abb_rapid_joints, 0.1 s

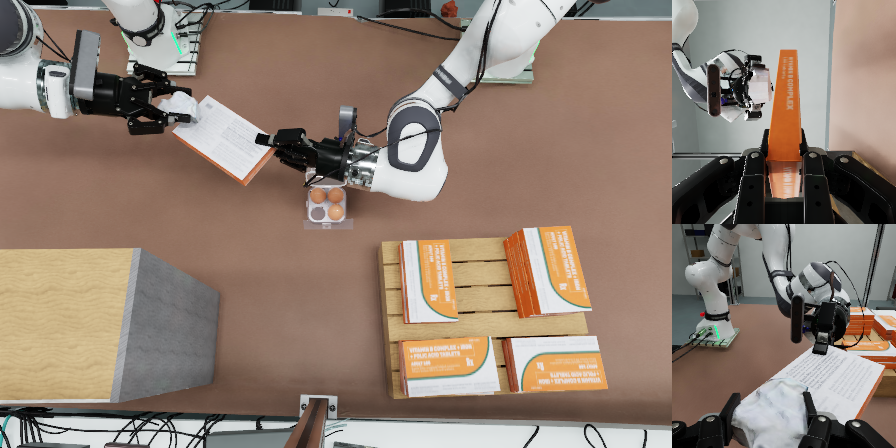R joints 13 -11 -10 -137 70 101 -125, 426 -258 381, -9 94 -33, 100 10 0, 55. L joints -16 37 -25 -95 -96 118 -136, 479 -113 338, -22 -97 0, 0 -1 -100, 25. Camera 876 35 1040, -32 0 -95, -2 100 0
T_ROB_R: MoveAbsJ [12.9,-11.2,-9.7,-137.4,70.5,101.1,-125.2], vmax, fine, tool0;
T_ROB_R: g_MoveTo 55.4;
T_ROB_L: MoveAbsJ [-16.2,37.3,-24.9,-94.8,-96.2,117.7,-136.0], vmax, fine, tool0;
T_ROB_L: g_MoveTo 25.3;

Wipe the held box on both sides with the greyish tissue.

T_ROB_R: MoveAbsJ [13.0,-10.7,-9.7,-137.1,70.5,101.1,-125.4], vmax, fine, tool0;
T_ROB_R: g_MoveTo 17.2;
T_ROB_L: g_MoveTo 0.4;
